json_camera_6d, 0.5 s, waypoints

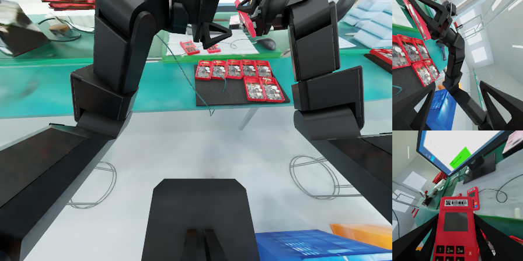R 166 -403 383, -67 -47 58, 62 8 78, 63. L 88 -251 231, 97 -9 22, 21 -11 -97, 87. Base. Camera 305, 0 -50 -87
{"right": {"position": [0.166, -0.403, 0.383], "rotation": [0.412, -0.879, -0.239, 0.623, 0.080, 0.778], "gripper": 0.063}, "left": {"position": [0.088, -0.251, 0.231], "rotation": [-0.109, -0.990, 0.092, 0.210, -0.114, -0.971], "gripper": 0.087}, "base": [0.000, 0.000, 0.000]}

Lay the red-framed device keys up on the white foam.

{"right": {"position": [0.193, -0.448, 0.471], "rotation": [0.118, -0.927, -0.357, 0.940, -0.012, 0.341], "gripper": 0.041}, "left": {"position": [0.089, -0.250, 0.230], "rotation": [-0.108, -0.990, 0.089, 0.203, -0.109, -0.973], "gripper": 0.088}, "base": [0.000, 0.000, -0.001]}
